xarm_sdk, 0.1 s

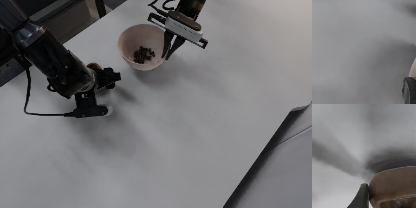R 254 -196 29, -41 33 -85, -65 -76 3, 76. L 371 -15 77, -1 -59 -81, -92 -31 24, 4. Camera 611 -330 545, -30 34 -89, 75 66 0
right.set_servo_cartesian([253.5, -196.3, 29.5, 178.1, 31.7, -41.9])
right.set_gripper_position(651)
left.set_servo_cartesian([371.2, -15.5, 76.8, 163.5, -32.8, -62.1])
left.set_gripper_position(38)

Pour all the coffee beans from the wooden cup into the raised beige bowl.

right.set_servo_cartesian([257.8, -195.9, 23.6, 178.9, 30.2, -40.9])
right.set_gripper_position(304)
left.set_servo_cartesian([366.4, -21.8, 60.5, 162.5, -32.3, -61.7])
left.set_gripper_position(0)
